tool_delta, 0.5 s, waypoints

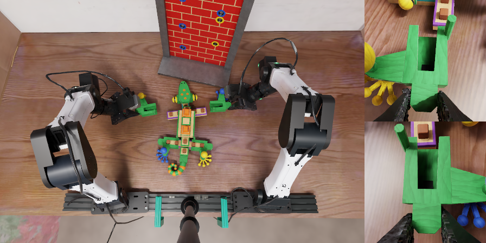R 180 812 360, -63 77 -6, -11 -1 99, 22. L -184 788 326, 65 74 19, 23 5 -97, 22. Camera 873, -1 94 34, 100 1 0

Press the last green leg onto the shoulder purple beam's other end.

R486499522500500501489 L500513536487508506489
